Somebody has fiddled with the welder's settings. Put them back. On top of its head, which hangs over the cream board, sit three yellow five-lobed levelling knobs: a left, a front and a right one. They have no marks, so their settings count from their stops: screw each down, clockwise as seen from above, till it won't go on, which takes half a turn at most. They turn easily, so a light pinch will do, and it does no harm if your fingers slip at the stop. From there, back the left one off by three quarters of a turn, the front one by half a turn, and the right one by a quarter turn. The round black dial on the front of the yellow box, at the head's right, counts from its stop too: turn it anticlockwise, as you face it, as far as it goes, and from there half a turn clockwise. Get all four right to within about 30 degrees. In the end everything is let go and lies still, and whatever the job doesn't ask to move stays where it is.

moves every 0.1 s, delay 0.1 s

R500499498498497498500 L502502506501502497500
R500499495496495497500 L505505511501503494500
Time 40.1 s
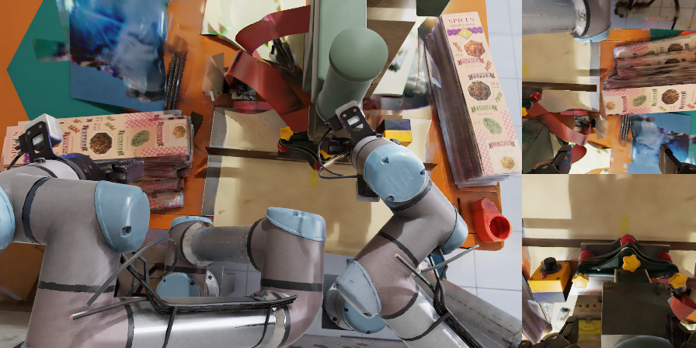C576 R544694320502587549400501504088 L426659299504589546400501505087

R501496488491487492500 L511513528501506489485
R503494482486481488500 L517521543501509484485
R512491475479473484500 L524531560501510481473
R521489470473466481500 L530539574500510480474
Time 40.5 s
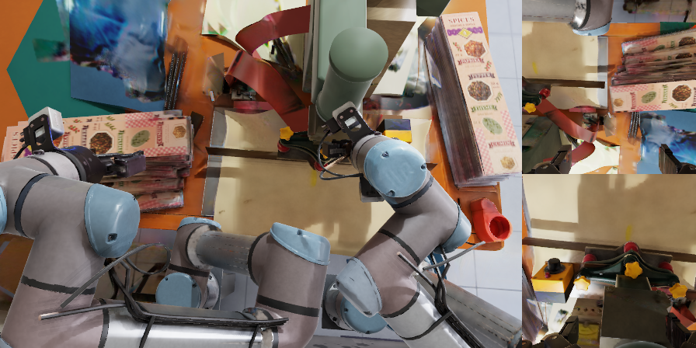C576 R544693317504591542401508492088 L428662306514587547401511511073

R541489471469464483500 L536546581500508482476
R559489474466464486500 L541551585500506484477
R575494485470471493500 L546554585501503488476
R586500496474478499500 L549556584503501490477
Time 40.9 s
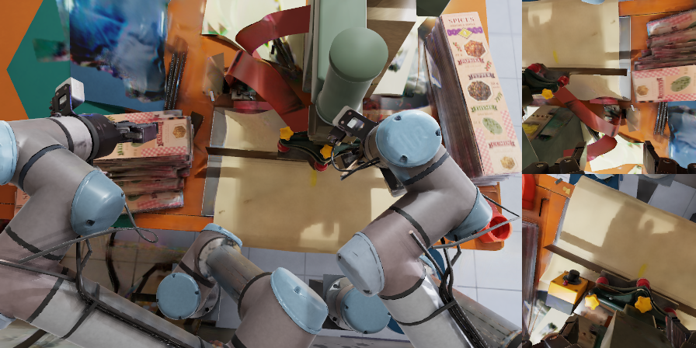C576 R555690311509598519410516460088 L435673325530584546405525517050

R592507508482486505500 L553558581505498492474
R595514517489492509500 L555559578507496493475
R596519524496497511500 L559560574511493494470
R596523528502500512500 L562561570514491494471
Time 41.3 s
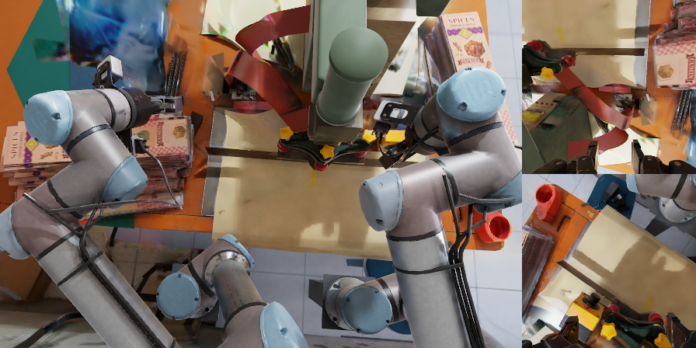C576 R577692313504600505414506449088 L447687345534580550406530516024

R595525532507501513500 L568561560520487493476
R594527535511501513500 L573562550525483492477
R589528536514500512500 L580558525529480488492
R584529538516499512500 L586555504532477485493
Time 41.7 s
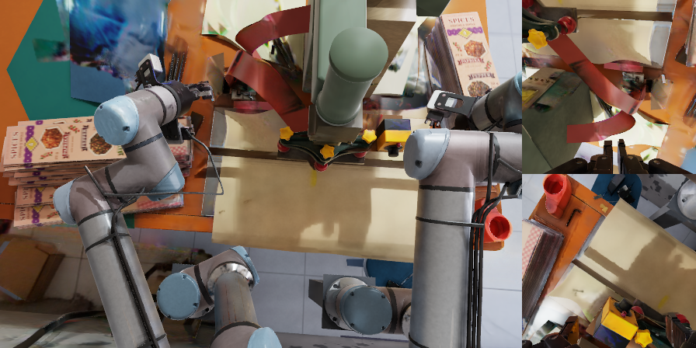C576 R599698321493599511414499449088 L462701360531569565406532511001

R572526536516498510500 L590552478530478482500
R561523534516496509500 L593549457527479479500
R546517528513496506500 L593549438521482478500
R533513522510497505500 L592549425516485477500
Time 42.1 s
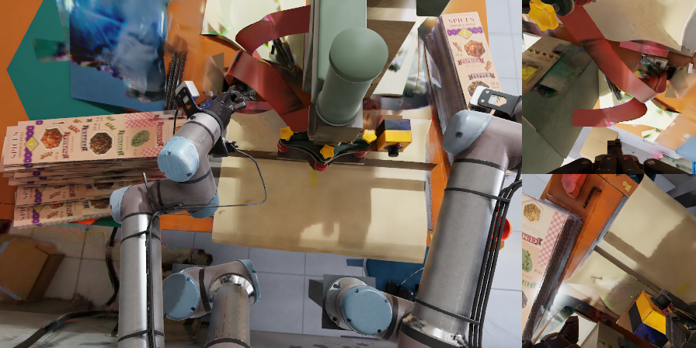C576 R615704330484596523415499447088 L480713358526552581408540504000

R521508514507498503500 L581545423509490480500
R512505508504499502500 L568541428503494484500
R506503504 L552535440499497489500
R503502502 L541531451497499493500
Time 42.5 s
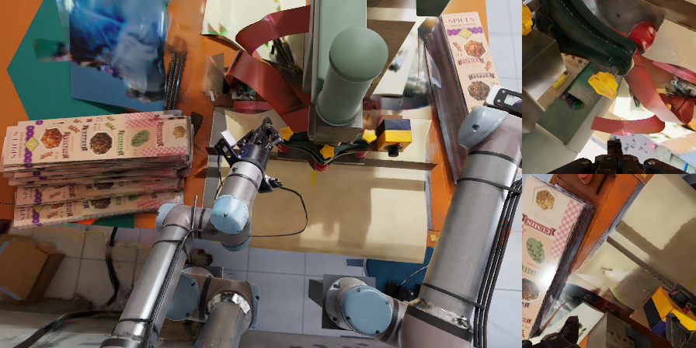C576 R620705333482594529416500446088 L499724340526542587416554500000

R502502501 L530524464496500496500
R501502501 L521518473497500498500
L513512483
L508507490
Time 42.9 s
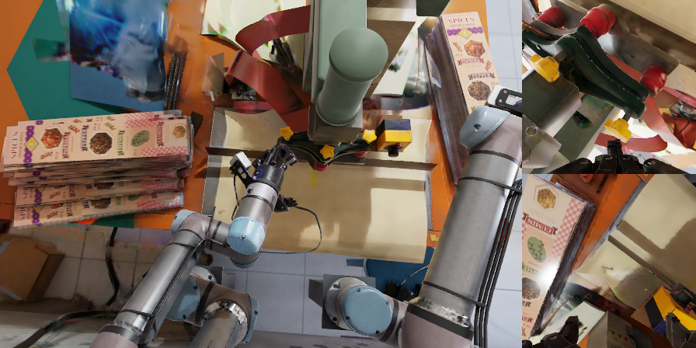C576 R621706333481594529416500446088 L506729332527543586417556498000

L504504495
L502502497
L501501498
hold
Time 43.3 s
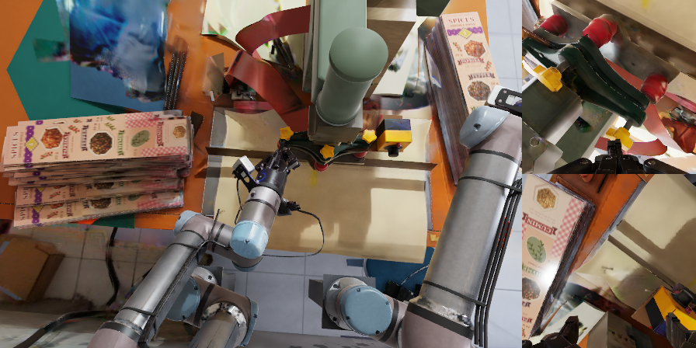C576 R621706333481594529416500446088 L507730331527544586417556498000

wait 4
L501500508
L502500515
L499500524500503502500
L495498530499506504500
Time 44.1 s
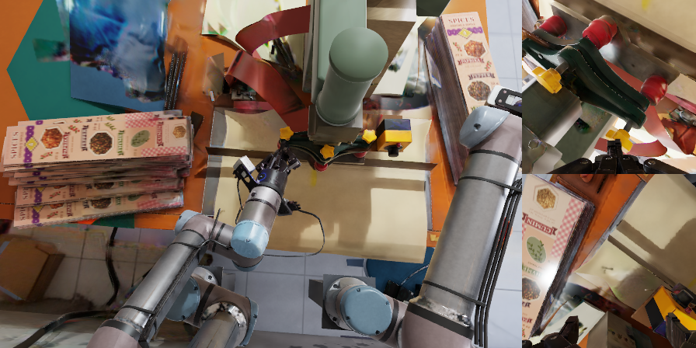C576 R621706333481594529416500446088 L507730332527544586417556498000

L493499530499506504500
L492500527499505503500
L493502520500503502500
L495503514
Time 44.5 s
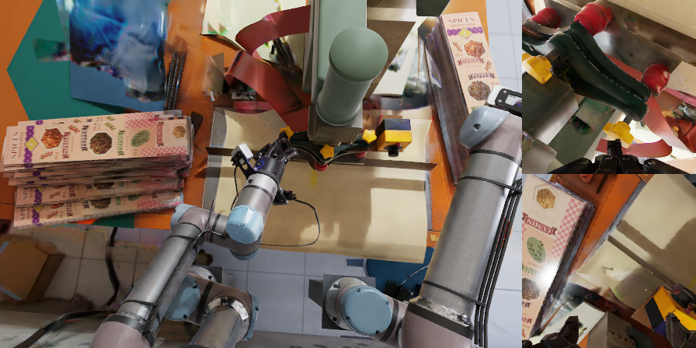C576 R621706333481594529416500446088 L506730339530545584416554501000

L497505509
L498506505
L499505503
L499504502
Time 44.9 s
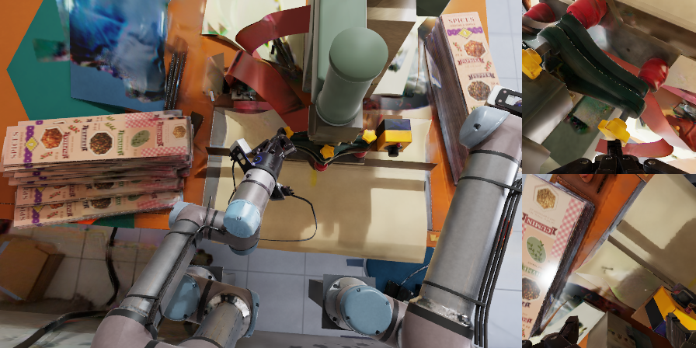C576 R621706333481594529416500446088 L505731340530545584416553502000

L500503501
L500503501
L500503501
L500503500
